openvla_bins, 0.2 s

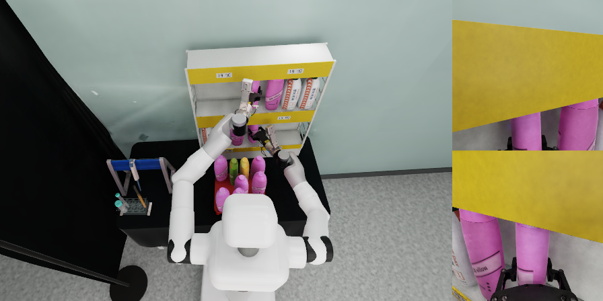R 158 -121 1429, -53 -66 53, 85 -45 29, 44. L 130 -290 1174, 30 -76 58, 95 21 -21, 44. Camera 1364, -3 -56 -83

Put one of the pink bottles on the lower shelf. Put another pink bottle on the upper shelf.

128 132 134 128 128 128 94 131 133 136 129 127 129 95
